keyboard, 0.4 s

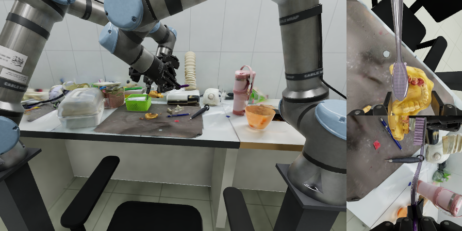R 15 177 702, 63 59 49, 23 -76 61, 8. L -92 236 795, -24 83 -50, -74 -49 -47, 56. Camera 377, 0 40 92, 100 0 0

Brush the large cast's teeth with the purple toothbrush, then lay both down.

R> a1 f6 s2 x8 L> x40
